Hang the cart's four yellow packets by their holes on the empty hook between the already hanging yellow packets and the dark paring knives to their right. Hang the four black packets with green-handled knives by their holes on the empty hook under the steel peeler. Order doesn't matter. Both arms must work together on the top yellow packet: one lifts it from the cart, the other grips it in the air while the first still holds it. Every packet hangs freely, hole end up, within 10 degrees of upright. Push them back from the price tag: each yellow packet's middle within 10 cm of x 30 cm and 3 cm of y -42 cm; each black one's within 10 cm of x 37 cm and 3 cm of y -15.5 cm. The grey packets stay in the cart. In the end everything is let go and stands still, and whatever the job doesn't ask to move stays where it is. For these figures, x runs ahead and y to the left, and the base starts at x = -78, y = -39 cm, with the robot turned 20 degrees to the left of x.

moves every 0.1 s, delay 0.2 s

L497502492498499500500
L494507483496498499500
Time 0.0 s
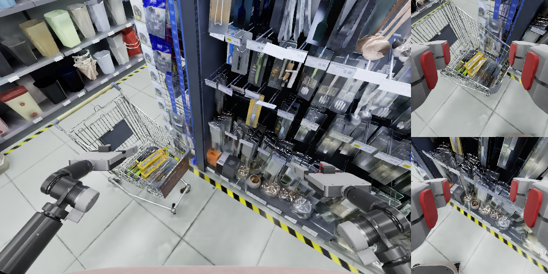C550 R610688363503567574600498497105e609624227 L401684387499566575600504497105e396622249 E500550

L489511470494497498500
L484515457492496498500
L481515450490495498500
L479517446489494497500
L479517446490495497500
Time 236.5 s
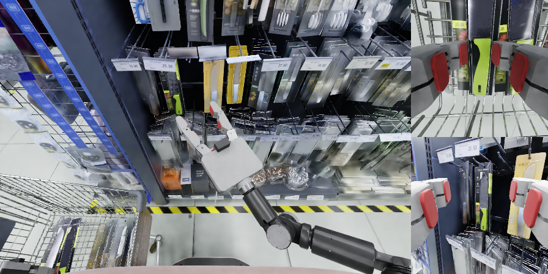C550 R489612367450481585586499551106e594620257 L325747268510599503599490505042e353601248 E500550

L501502500500500500494
L501502500500500500492
L501501500500501500507
L501501500500500500489
L500501501500500500489
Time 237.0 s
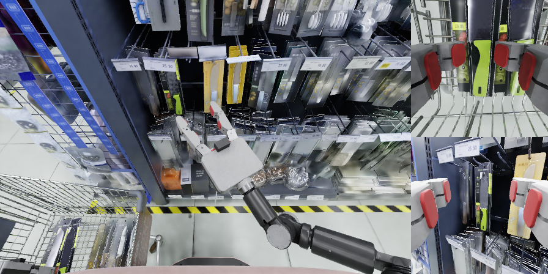C550 R489612367450481585586499551106e594620257 L325747268510599503599490506035e353601248 E500550

hold
hold
L500499500500500500505
L500499500
hold
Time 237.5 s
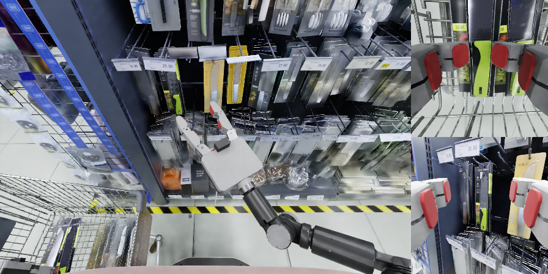C550 R489612367450481585586499551106e594620257 L325747268510599503599490505021e353601248 E500550

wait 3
L500500500
L500499500
hold
L500499500
hold
hold
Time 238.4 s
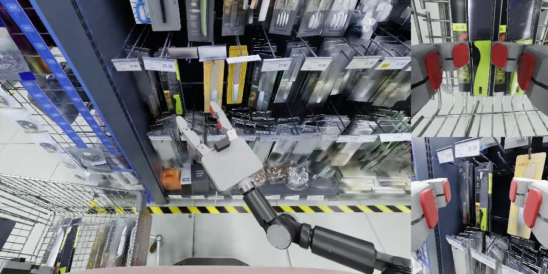C550 R489612367450481585586499551106e594620257 L326747268510599503599489505022e353601247 E500550

hold
hold
Le501500506
Le502500508
Le503500509
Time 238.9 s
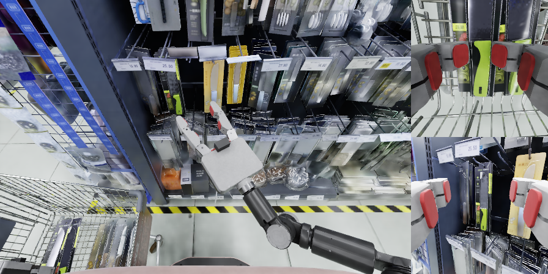C550 R489612367450481585586499551106e594620257 L326747268510599503599490505022e352602244 E500550

Le503500509
Le503500510
Le504500511
Le504501512
Le504501512
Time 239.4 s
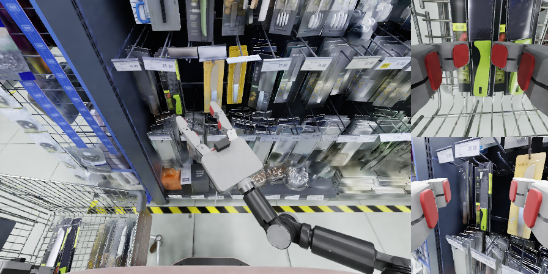C550 R489612367450481585586499551106e594620257 L326747268510599503599490505022e351601243 E500550

Le505501513
Le504501513
Le504501513
Le504501513
L500499499
L500497499
L499494498
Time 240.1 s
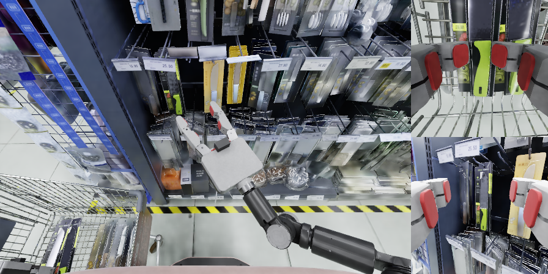C550 R489612367450481585586499551106e594620256 L326747268510599503599490505022e350601242 E500550

L499491499
L498485497
L498479497
L498475496
L498474496
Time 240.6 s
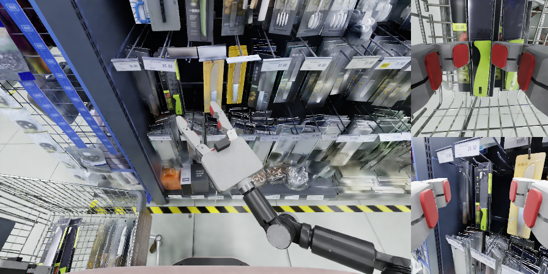C550 R489612367450481585586499551106e594620257 L326740268511599503599489505022e347597234 E500550

L499486497
L500497499
hold
hold
hold
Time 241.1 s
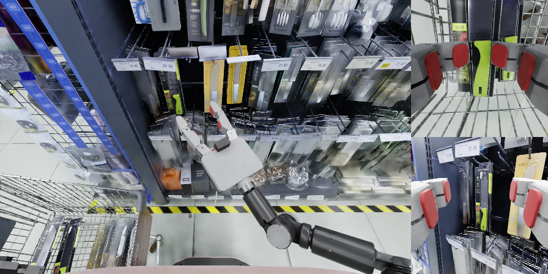C550 R489612367450481585586499551106e594620256 L325733267510599504599490505022e343592225 E500550

L506497501501497501500
L510495501501494502500
L518490500501488505500
L526484502502482508500
L531482502503480509500
L532482502503479509500
L532482504504479509500
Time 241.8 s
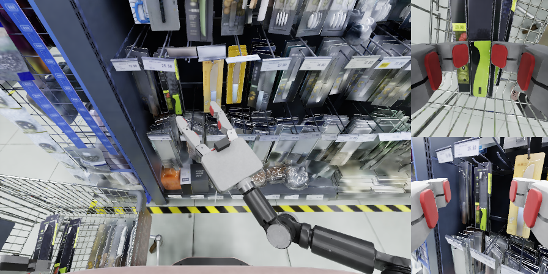C550 R489612367450481585586499551106e594620257 L334728269499600507596499528022e347593213 E500550

L533482506504479508500
L536479509505479508500
L538475514507480509500
L543470521511484510500
L546464526514486512500
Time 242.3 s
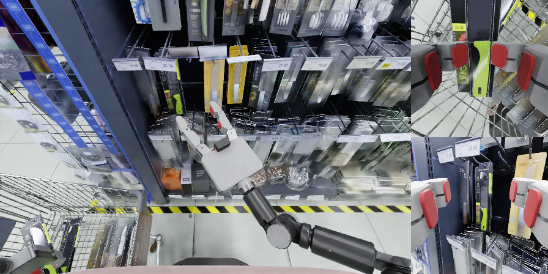C551 R491615366449481584585499552106e598623257 L353719268476597509574512566022e372611198 E500550

L546461531517491511500
L544458536519496511500
L541457535518501510500e544501491
L541458534516505509500e534498493
L535455532514506509500
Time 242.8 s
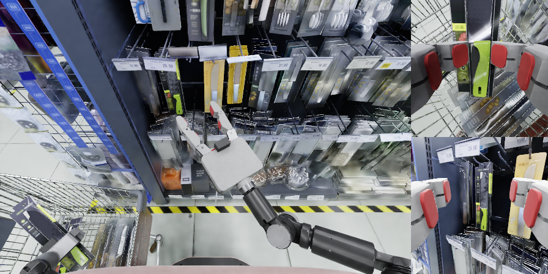C551 R491615366449481584585499552106e598623257 L376695287451580535560502580022e403622197 E500550

L536456532512509507500
L534454533511512506500
L534452533510515506500e509495491
L534453532510515505500e509493488
L532453529509515505500
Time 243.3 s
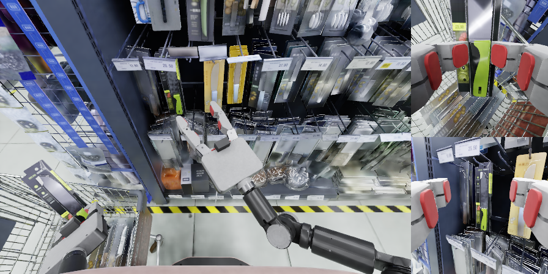C551 R491615366449481584586499552106e598623257 L395670306451561562575494566022e412622196 E500550

L534458532508515505500
L537462536509515505500e505499499
L541471541509515504500e508500501
L543482541507515504500
L544492543507513504500
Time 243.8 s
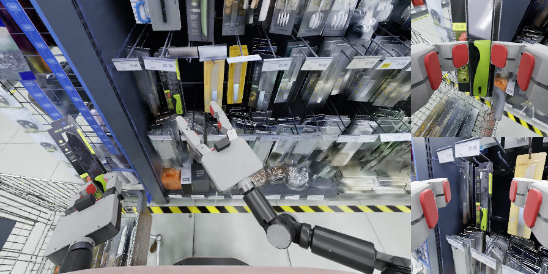C551 R491615366449481584585499552106e598623257 L414649323466546582590492542022e414621196 E500550

L546500545507512503500e507508523
L546507545506512503500e509507524
L546511545505511503500
L545510546505511504500
L546510546506511503500
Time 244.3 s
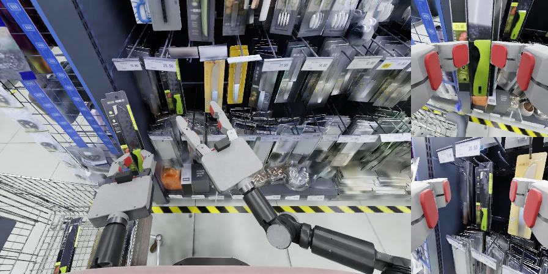C551 R491615366449481584585499552106e598623257 L440648348485534593599496517022e416625208 E500550

L538507545506509502500
L532502545506507502500
L521498538505503501500
L512495531504501501500
L507497520
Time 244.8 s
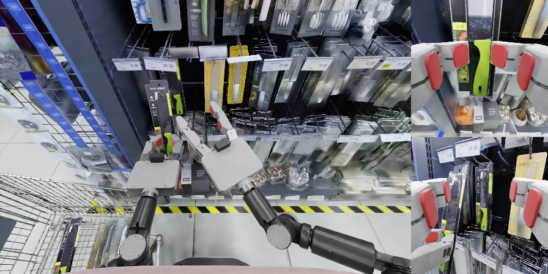C551 R491615366449481584586499552106e598623257 L461652371500524597600500500022e416628230 E500550

L503496513
L501499506
Le497500506
Le496500504
hold
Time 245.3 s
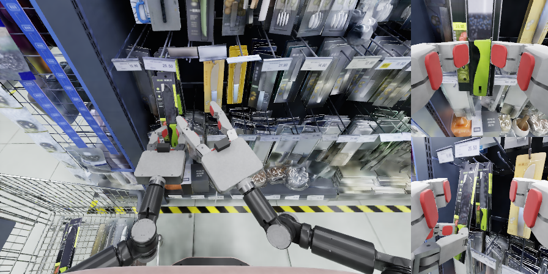C551 R491615366449481584585499552106e598623257 L463651380500521598600501500022e418626240 E500550

hold
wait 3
L500496500501500500500
L500492501
L501484501
L502477501500499499500
